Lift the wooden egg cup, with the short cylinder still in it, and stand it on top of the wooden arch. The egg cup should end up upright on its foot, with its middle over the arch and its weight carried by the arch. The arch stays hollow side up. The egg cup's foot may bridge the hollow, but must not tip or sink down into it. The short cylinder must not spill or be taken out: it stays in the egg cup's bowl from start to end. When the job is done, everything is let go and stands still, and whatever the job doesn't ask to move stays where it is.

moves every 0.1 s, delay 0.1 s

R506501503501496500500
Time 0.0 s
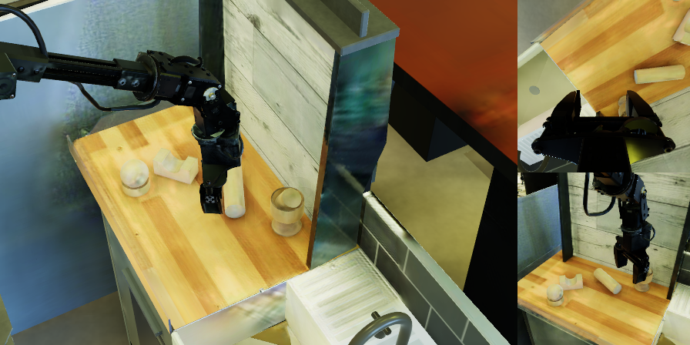C546 R486686423507600500505500600056

R512502506501493501500
R517502507501488499500
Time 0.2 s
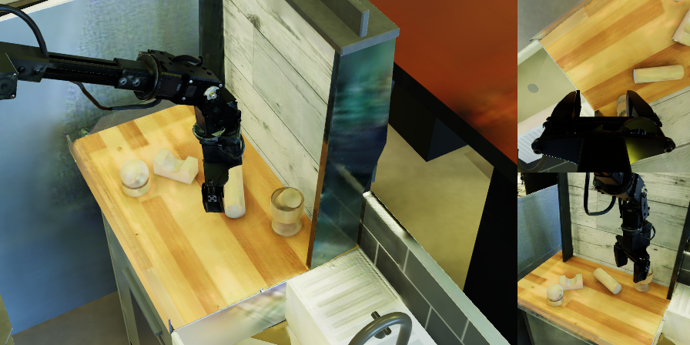C546 R487686424508600500501500600056

R518504507501486498500
R516505507502486498500
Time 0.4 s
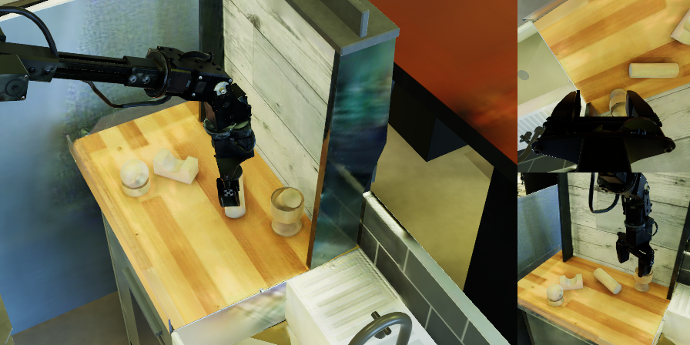C546 R491685426510600502490499599056

R515505507502486498500
R516505507501486498500
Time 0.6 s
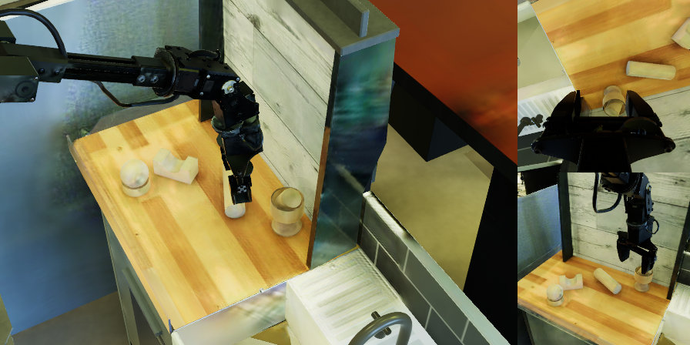C546 R493686428511599503478499598056

R517505507501486498500
R516506507502486499500
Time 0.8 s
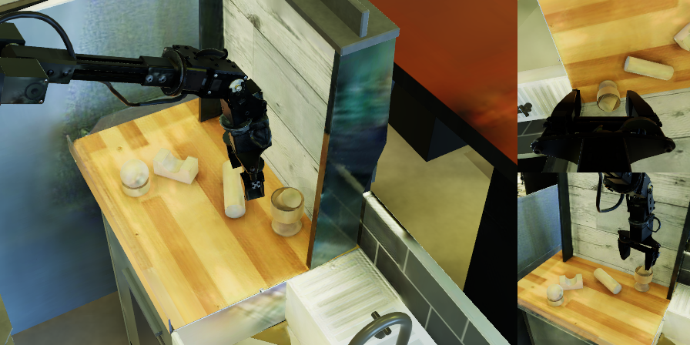C546 R496686430512599505466500594056

R516507506502486499500
R517507505502486498500
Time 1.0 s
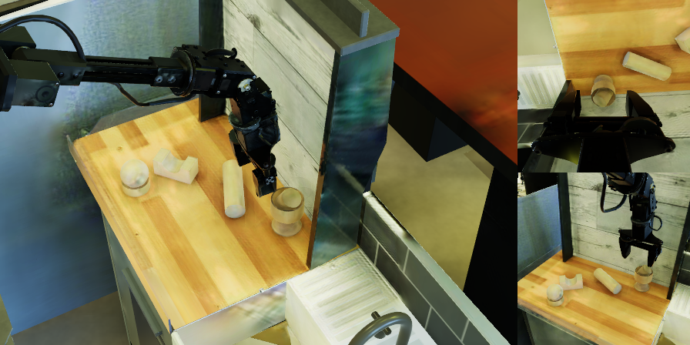C546 R499687431513599507455499589056

R517507506502486498500
R516508506501486498500
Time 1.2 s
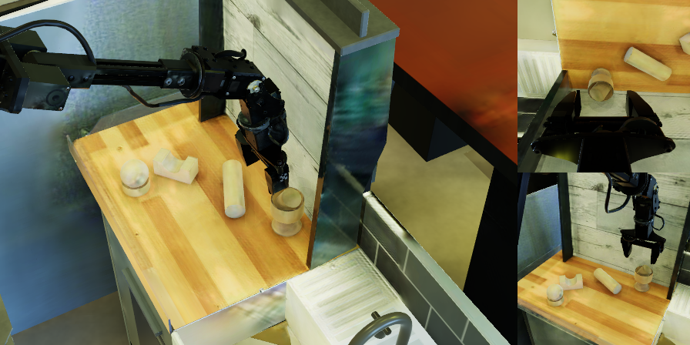C546 R502687433514599510445499583056

R515509505501486499500
R514512504502486499500
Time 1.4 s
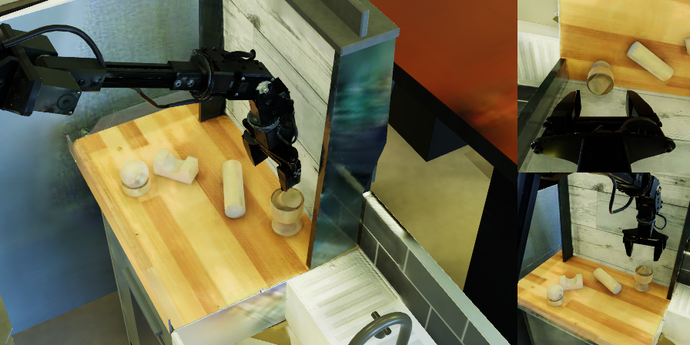C546 R505688435515598512435500576056

R512514503502488499500
R508511501501494499500
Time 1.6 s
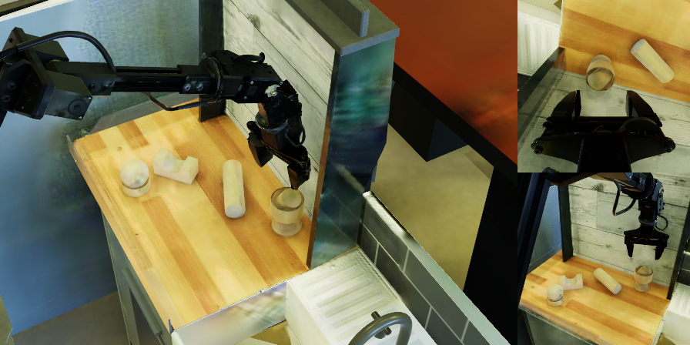C546 R507690436514598515427500568056

R503510498
R501510497500500501500
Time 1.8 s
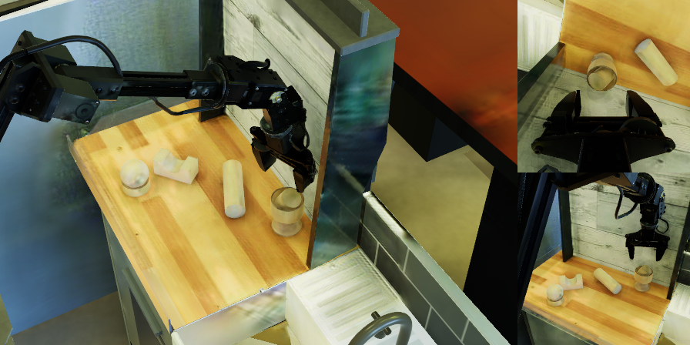C546 R509691437515598516424501565056

R499511497
R498512497500501503500
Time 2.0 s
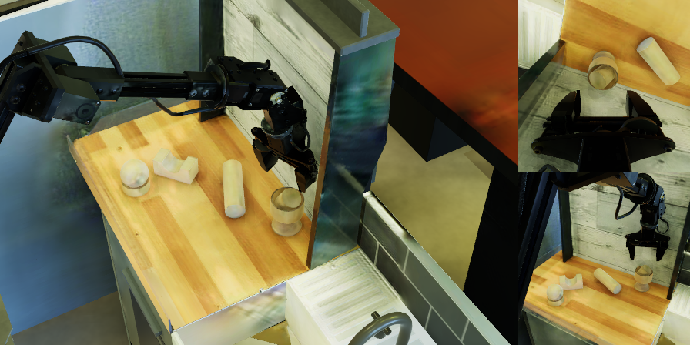C546 R509692437515598516424502565056

R499511497
R500511497
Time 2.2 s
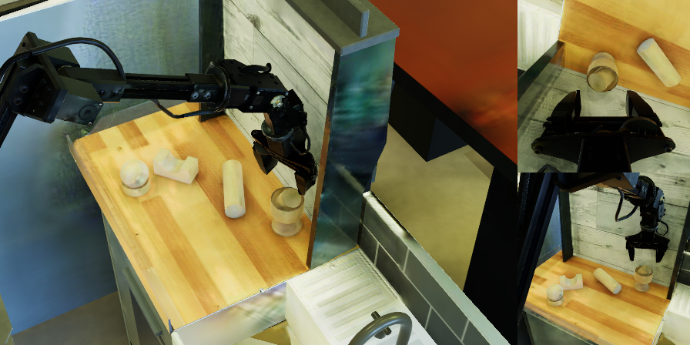C546 R509693437515598516424501565056

R500511497
R499509497
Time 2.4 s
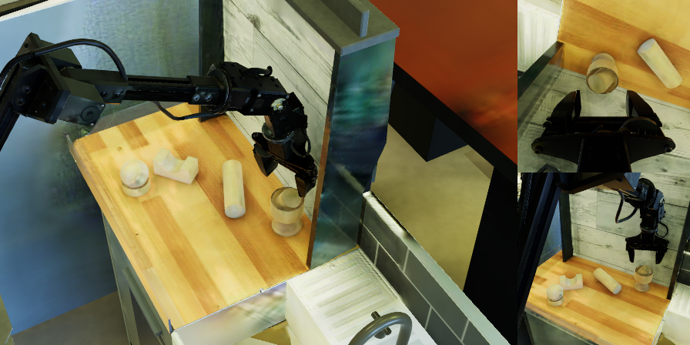C546 R509694437515598516424501565056

R499506497
R500505497
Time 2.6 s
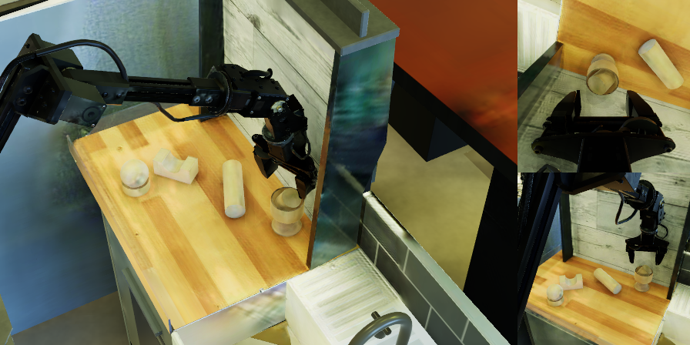C546 R509695437515598516424501565056

R500505497
R499505497
R499505497
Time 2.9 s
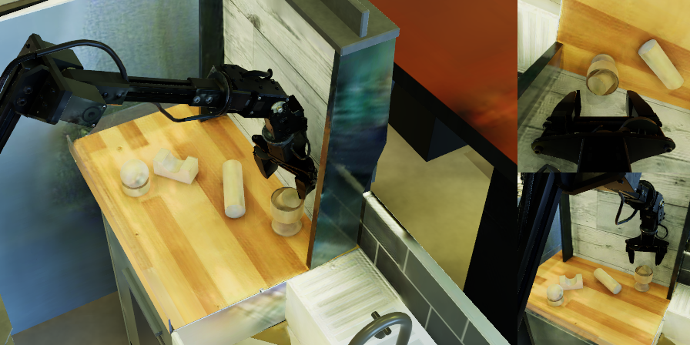C546 R509695437515598516424501565056

R500504498
R500502498
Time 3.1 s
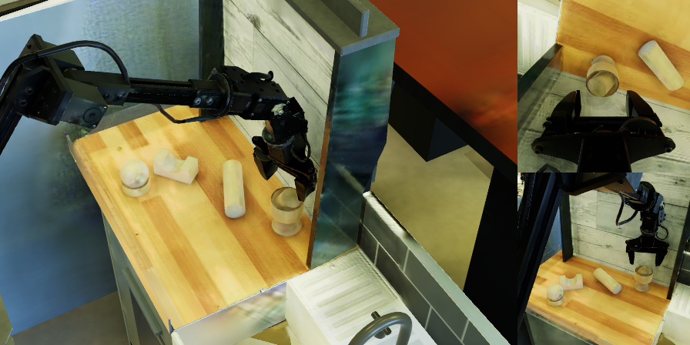C546 R509696437514598516424500565056

hold
hold
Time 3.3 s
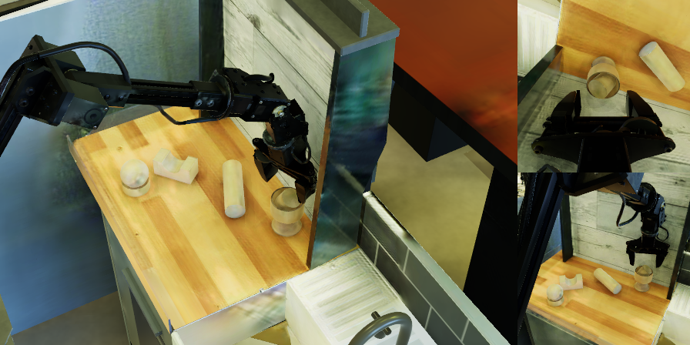C546 R509696436514598516424500565056

hold
R500502499
R500505498
R499507497499500501500
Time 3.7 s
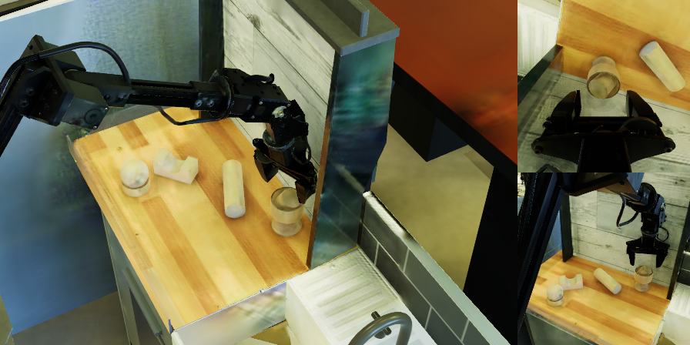C546 R509697436514598516424500565056

R499508499
R499509500
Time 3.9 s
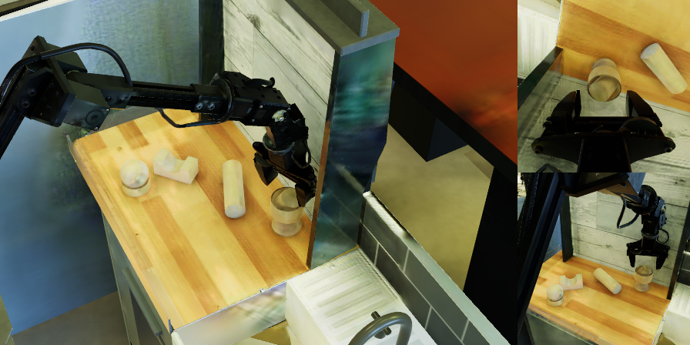C546 R509698436514598516424500565056

R499507501
R499507501
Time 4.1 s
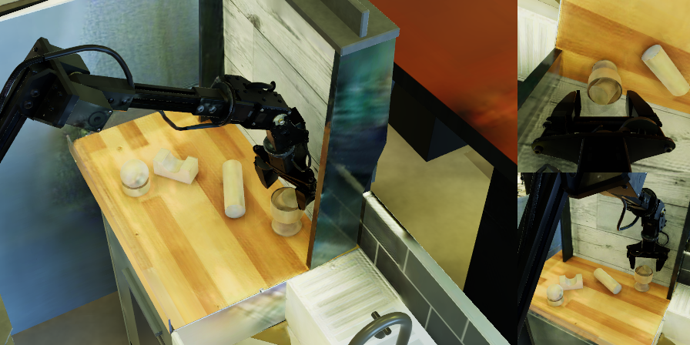C546 R509699436514598516424500566056

R499508500
R498507500
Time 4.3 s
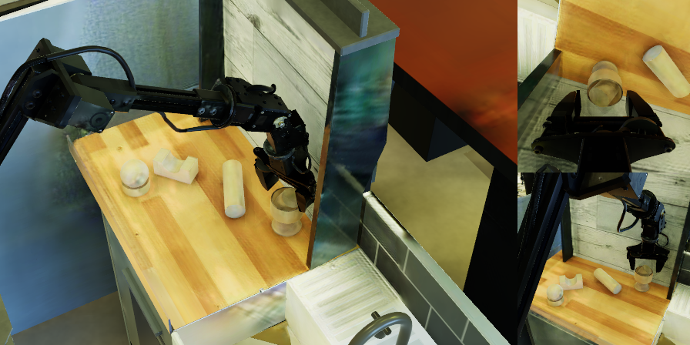C546 R509700436514598516425500566056

R498507501
R499508501
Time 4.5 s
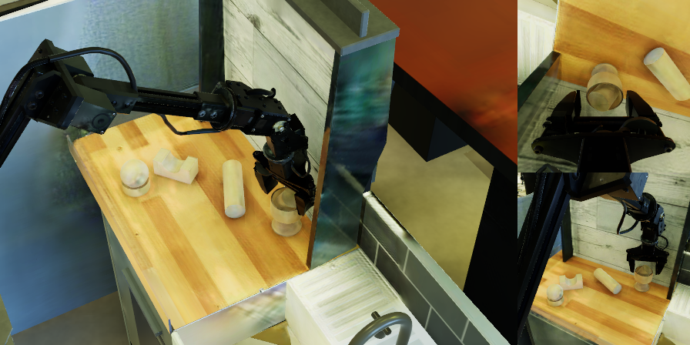C546 R509702436514598516425500566056

R499508501
R498507501
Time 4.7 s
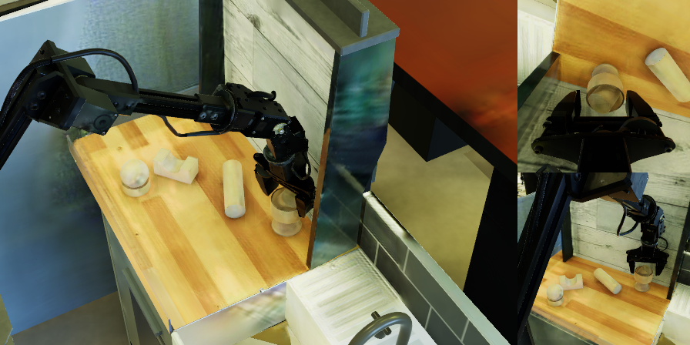C546 R509703436514598516425500566056

R498508501
R498507502
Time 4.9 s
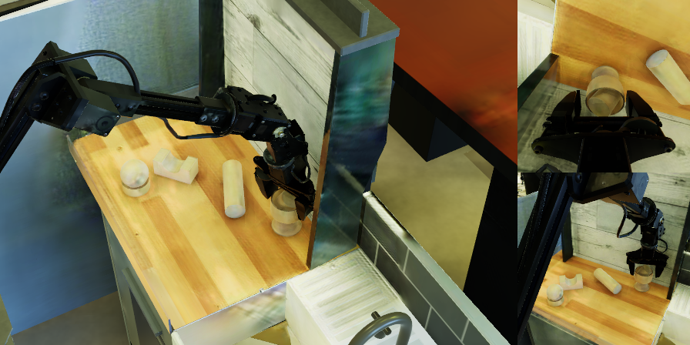C546 R509704436514598515425500566056

R498504502
R498502502
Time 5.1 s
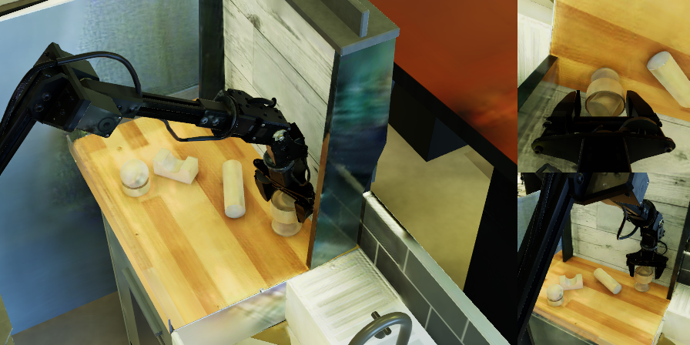C546 R509705436514598515425500566056

R499501501
hold
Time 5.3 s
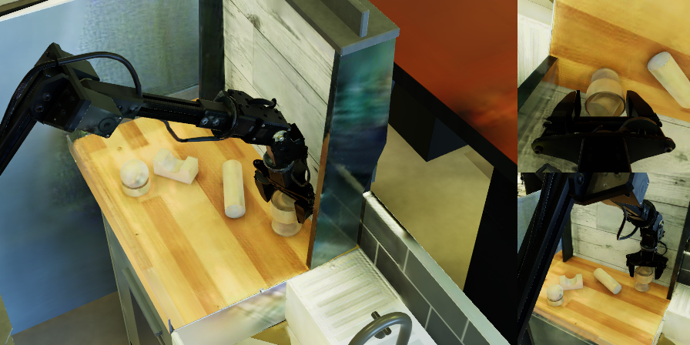C546 R509705436514598515425500566056

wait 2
R499501501500500500484
R500501501500500500484
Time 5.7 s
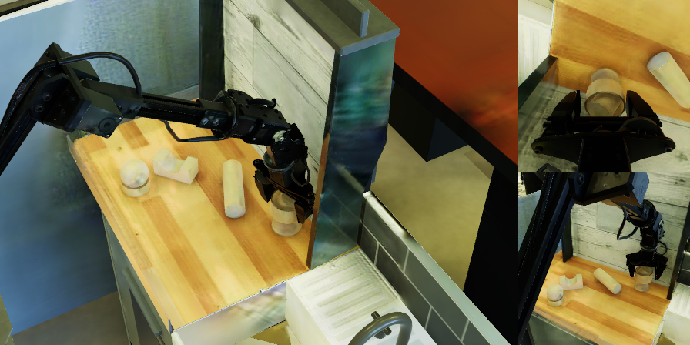C546 R509705436514598515425500566052

R500500500500500500492
R500501499500500500493
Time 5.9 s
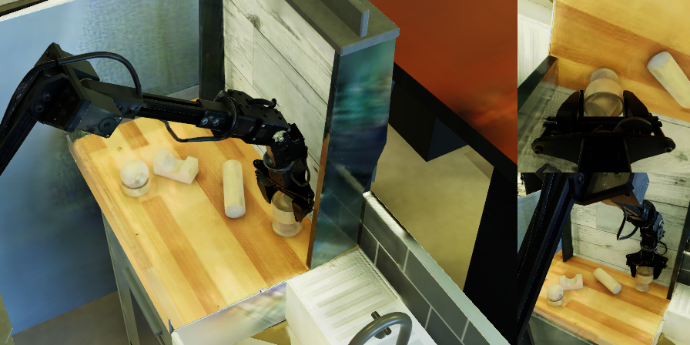C546 R509706436514598515425500566047

R500500500500500500493
R500500500500500500493
R502488499500500499490
R505477499499501498490
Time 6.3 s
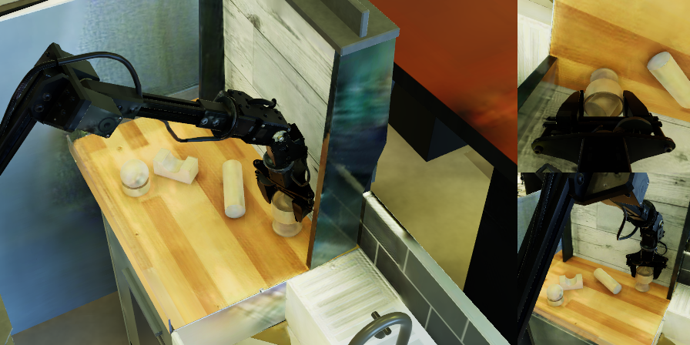C546 R509706436514598515425500566047

R504468500500501498504
R501462502
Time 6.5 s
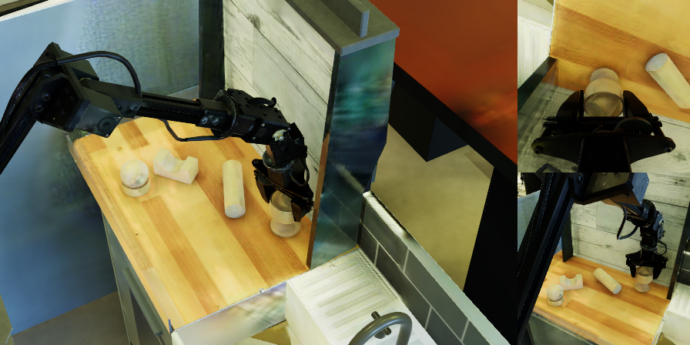C546 R508704435512598515424499566047

R491460508500500499490
R482463515500499499490
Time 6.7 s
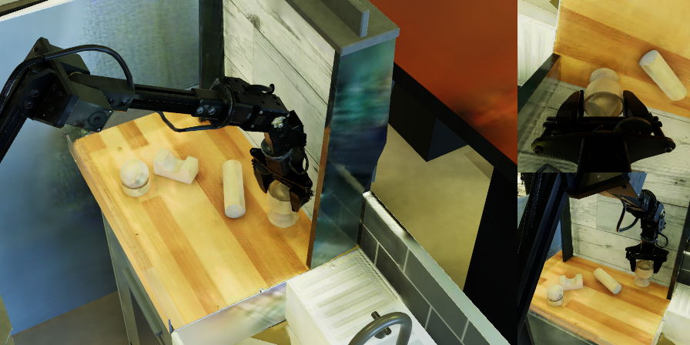C546 R508698435511598515425499566047

R475473520500498498504
R469484525
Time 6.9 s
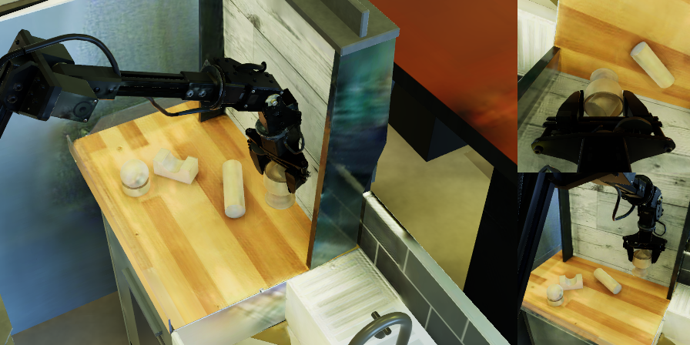C546 R505692438513598516425499566047

R474491520500498499490
R475493520
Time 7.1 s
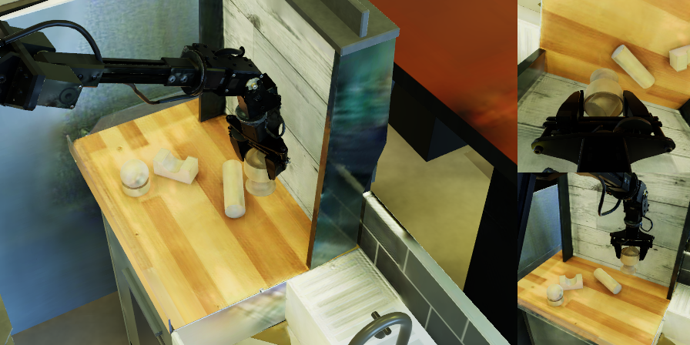C546 R499690442511598515424499565047

R472493521501500498504
R475493518
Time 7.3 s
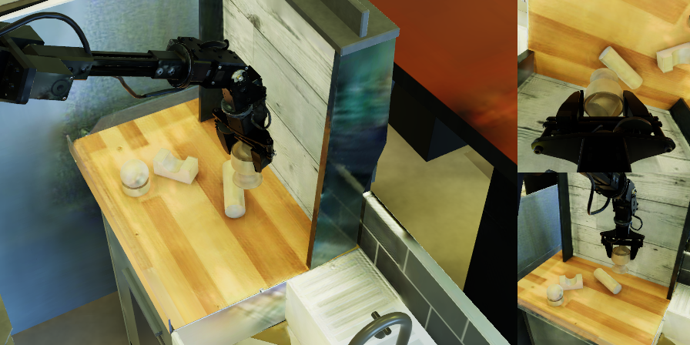C546 R494690445511598515425499566047

R474494520501498498490
R472495521
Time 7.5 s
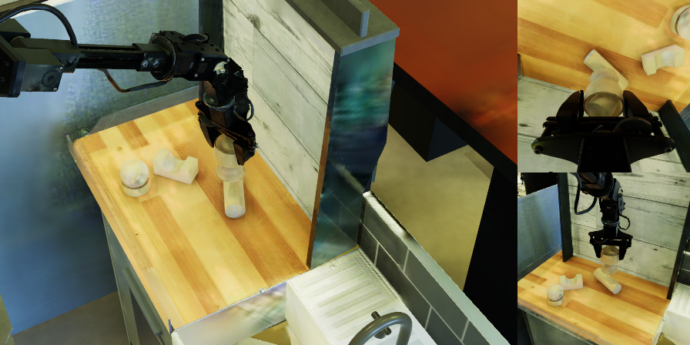C546 R489690448511598515425499566047

R475495518500499498504
R474495520
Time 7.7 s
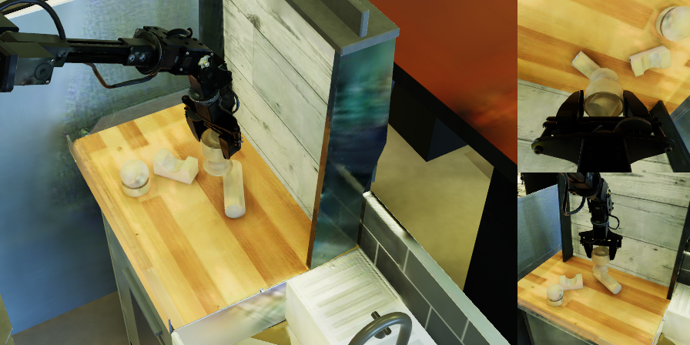C546 R484690451512598515425499566047

R472496521501498498490
R474496519
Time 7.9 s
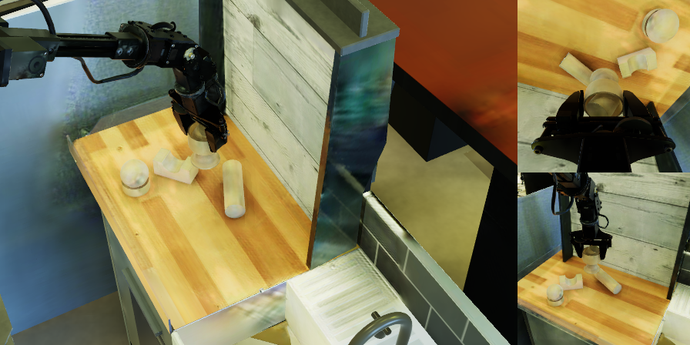C546 R479691455512598515425499566047

R478498517501498499504
R482500514
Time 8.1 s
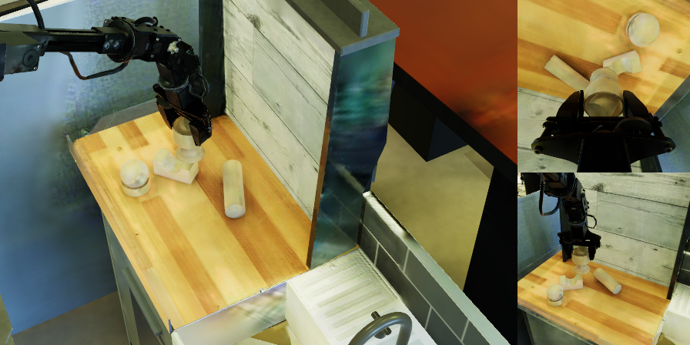C546 R474691458512598515424499565047

R485501512500499499490
R487501510
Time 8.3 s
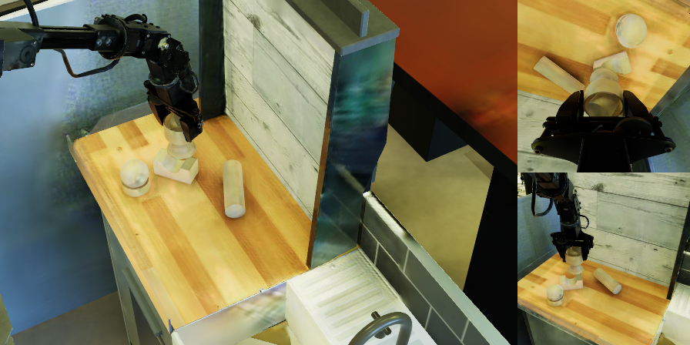C546 R471691460512598516424499565047

R491501507500500499504
R496503503
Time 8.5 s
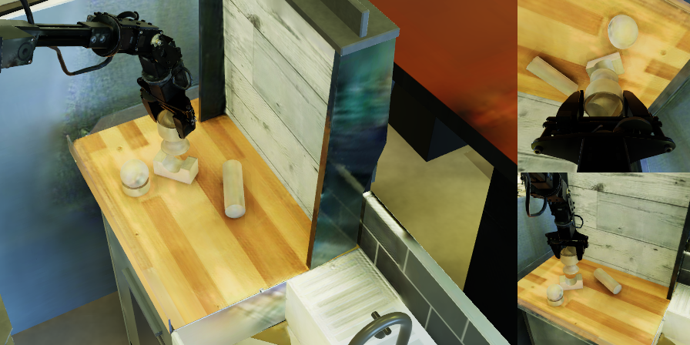C546 R469691462512598516424499565047

R499504501500500499490
R499505500
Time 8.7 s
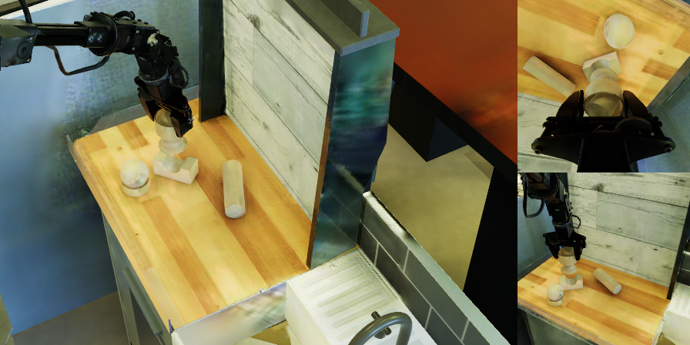C546 R468692463513598516424499565047

R499504500500500500504
R500504500
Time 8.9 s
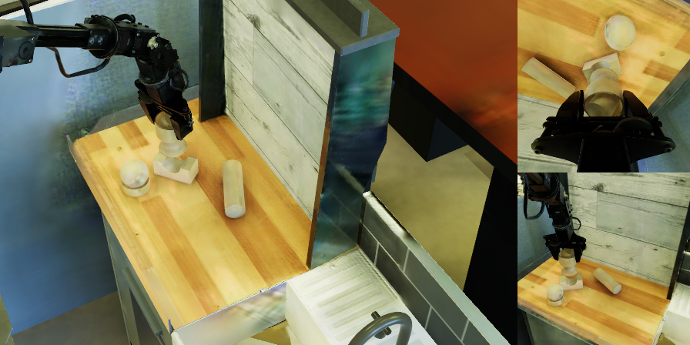C546 R468693462513598516424499565047

R499505500500500499490
R499505500
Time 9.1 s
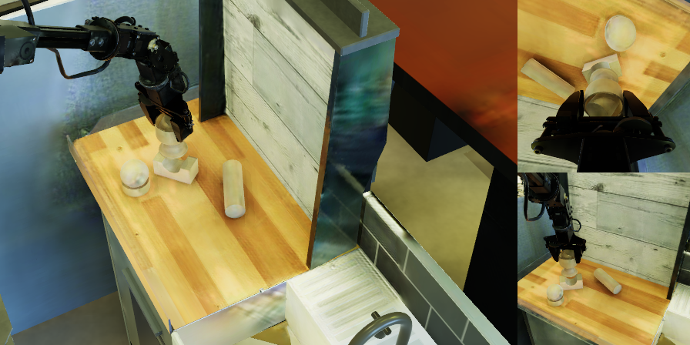C546 R468694462513598516424499565047

R499503500500500500504
hold
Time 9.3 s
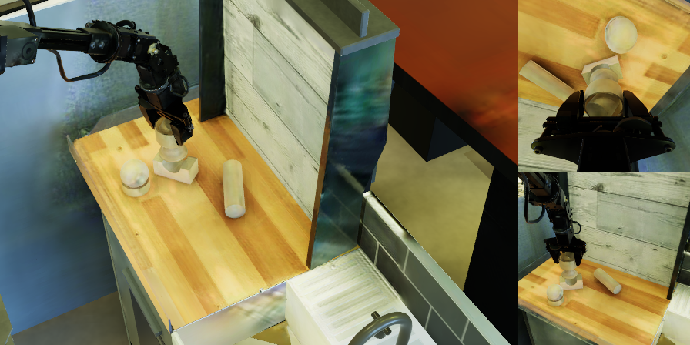C546 R468695462513598516424499565047

R500499501500500499490
R501498501
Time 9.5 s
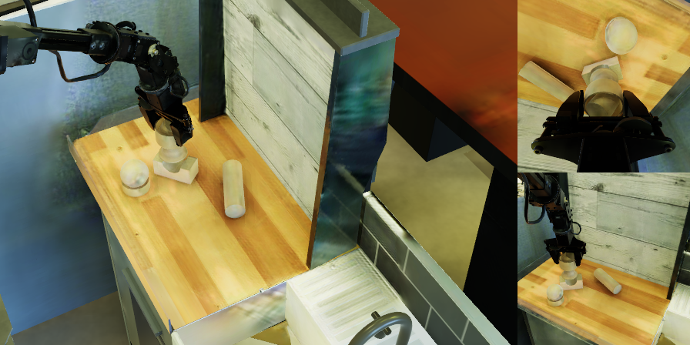C546 R468696462513598516424499565047

R500498501500500499504
hold
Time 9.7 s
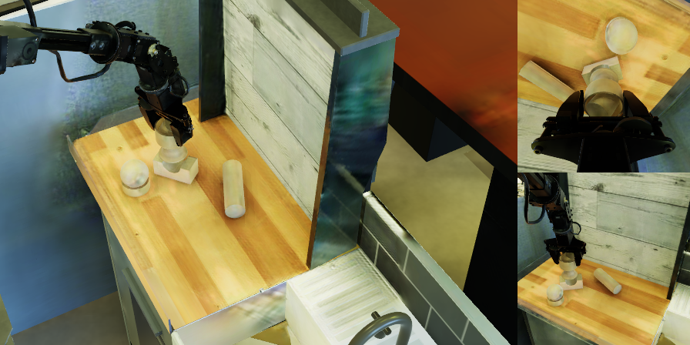C546 R468696462513598516424500565047

R500499501501500500490
hold
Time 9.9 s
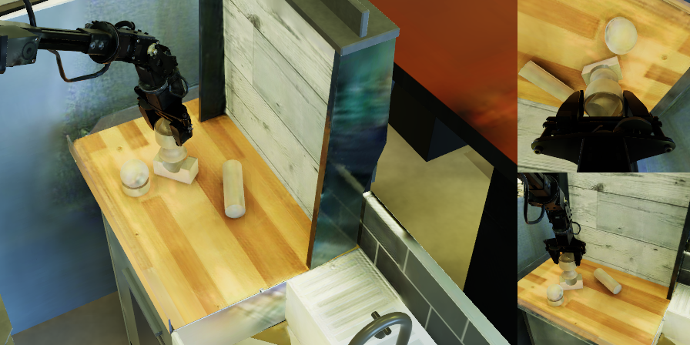C546 R468695462513598516424500565047

R500499500500500500504
hold
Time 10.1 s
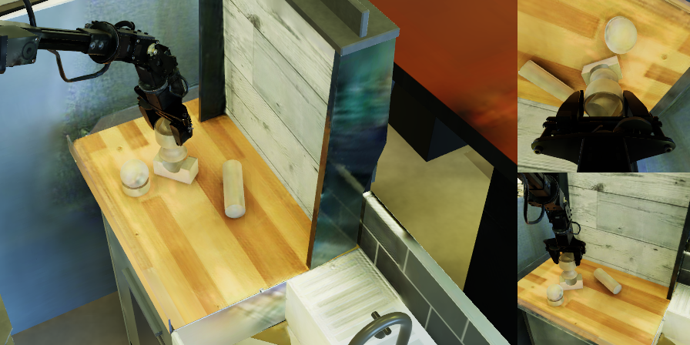C546 R468695462513598516424500565047

R503500500500500500490
R506500500
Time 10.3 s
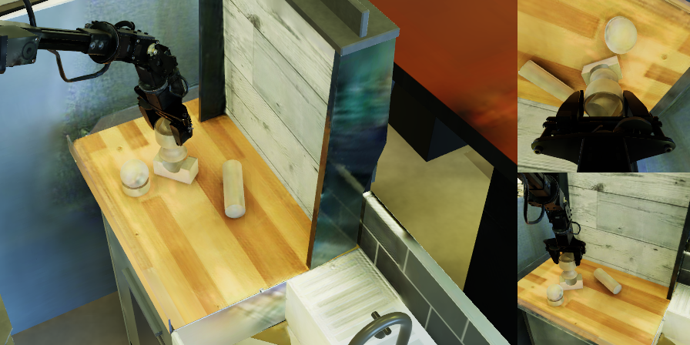C546 R468696462513598516424500565047

R507500500501500500504
R504503498
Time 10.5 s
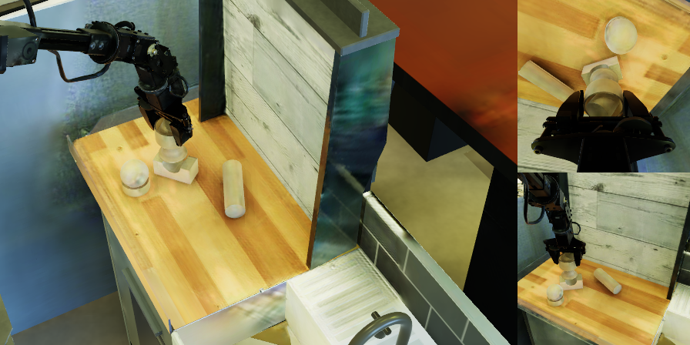C546 R468696462513598516424500565047

R502505497499501500490
R501507496
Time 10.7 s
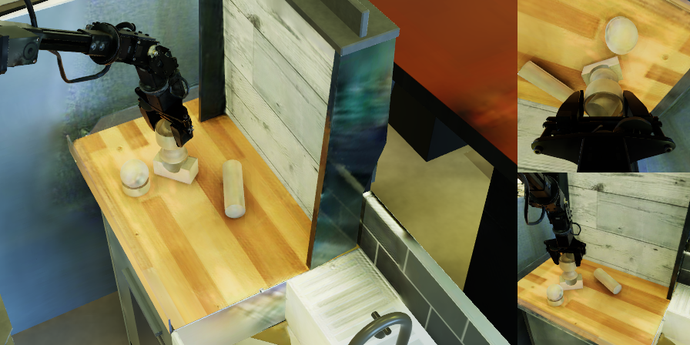C546 R468696462513598516424500565047

R501506497499500500504
R502505499
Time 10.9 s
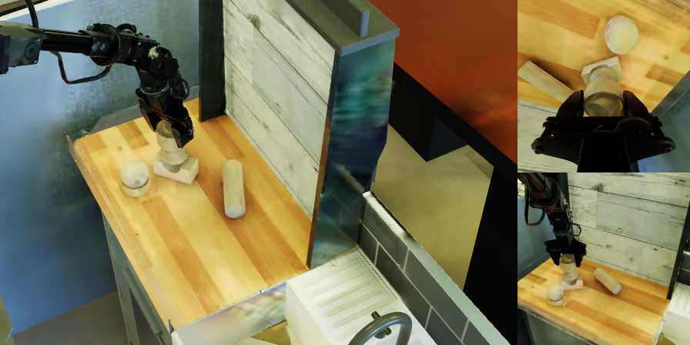C546 R468697462513598516424500565047

R501506498500500501490
R501505498
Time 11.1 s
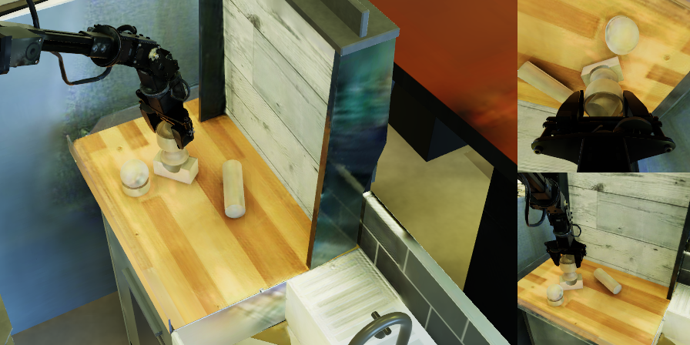C546 R468697462513598516424500565047

R501504498499501500504
R502504498
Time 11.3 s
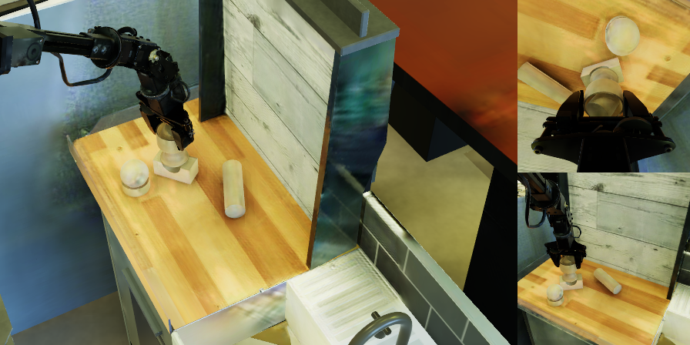C546 R468698462513598516424500565047

R502503499500500500490
R502503499
